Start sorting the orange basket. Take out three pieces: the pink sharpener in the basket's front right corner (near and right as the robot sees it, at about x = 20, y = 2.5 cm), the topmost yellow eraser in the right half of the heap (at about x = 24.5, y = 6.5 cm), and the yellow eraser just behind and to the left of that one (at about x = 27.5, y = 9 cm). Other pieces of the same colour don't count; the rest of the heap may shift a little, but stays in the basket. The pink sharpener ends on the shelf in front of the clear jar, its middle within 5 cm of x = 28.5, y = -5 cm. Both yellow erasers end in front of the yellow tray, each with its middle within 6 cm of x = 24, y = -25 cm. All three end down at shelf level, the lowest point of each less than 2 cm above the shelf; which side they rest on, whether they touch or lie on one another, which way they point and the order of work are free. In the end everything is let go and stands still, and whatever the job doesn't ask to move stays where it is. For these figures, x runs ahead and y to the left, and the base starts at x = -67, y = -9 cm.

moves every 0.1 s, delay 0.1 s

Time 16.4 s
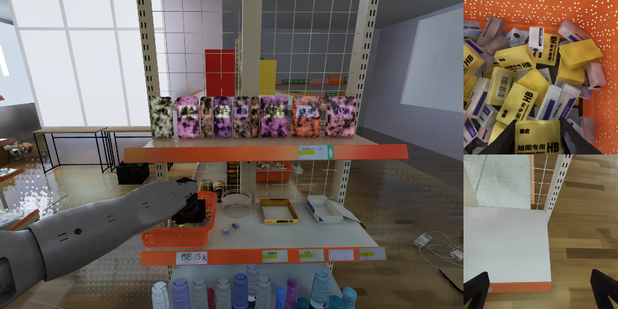C519 R587743368510559581599485499089e573661228 L463619421494580560600500509037e401572301 E500518

L500499500500500500491
L500490498503500500490
L500481497505501500490
L501478495507501501490
L497475496509500501490
L498477495510501501490
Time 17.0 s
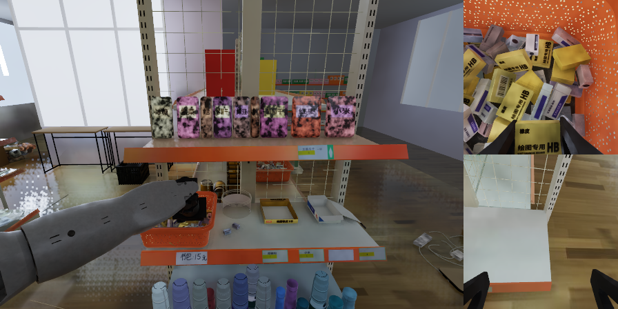C519 R587743368510559581599485499089e573661228 L465614420495575565600499508037e399571300 E500518

L498479494509501501490
L498487496505500501490
L499493499
L500495501e499493500
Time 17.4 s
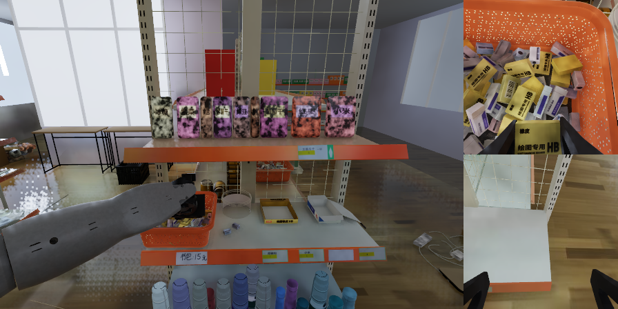C519 R587743368510559581599485499089e573661228 L464609418495569572600499507037e395570297 E500518

L499495501
L499494501
L500496500
L500498500
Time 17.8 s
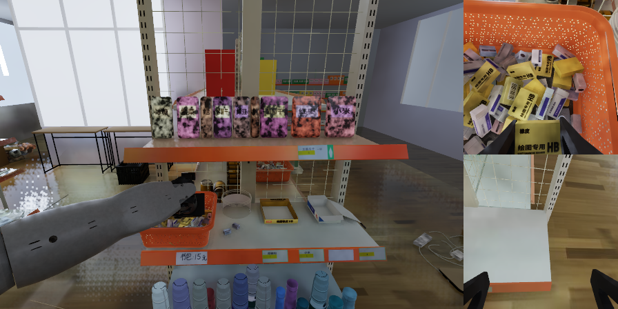C519 R587743368510559581599485499089e573661228 L464608418494569573600500508037e395569297 E500518

hold
hold
L500498500
L500498500
L500498500
L500498500
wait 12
L512492500503504497490
L523486500506507495490
L532486499506509496490
